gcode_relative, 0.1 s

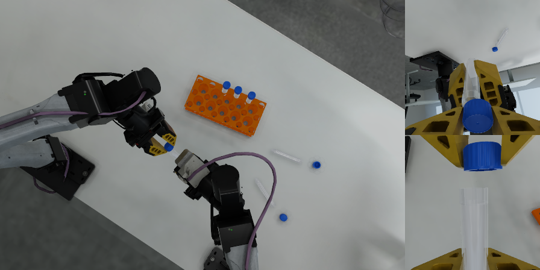R 189 -10 153, 11 82 -56, 99 -14 -1, 13. L 203 45 204, -10 -75 -65, 95 -26 16, 20. Camera 211 -50 971, 8 5 -100, 55 -84 0

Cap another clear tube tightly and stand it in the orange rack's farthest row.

T1 G91 G1 X0.0 Y0.0 Z0.0 A0.0 B0.0 C0.0 S0.0
T2 G91 G1 X0.0 Y-0.1 Z-0.4 A0.0 B0.0 C0.0 S7.2
